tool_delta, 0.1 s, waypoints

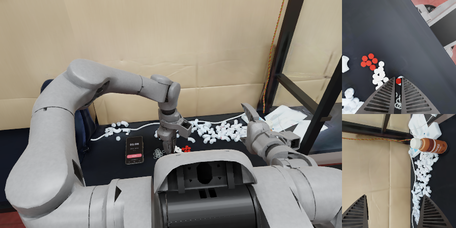R 244 593 639, -8 38 92, 3 93 -38, 119. L -26 823 702, 0 100 0, -51 0 -86, 11. Camera 856, -2 65 76, 100 3 0

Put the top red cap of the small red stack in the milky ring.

L498502499500499500498
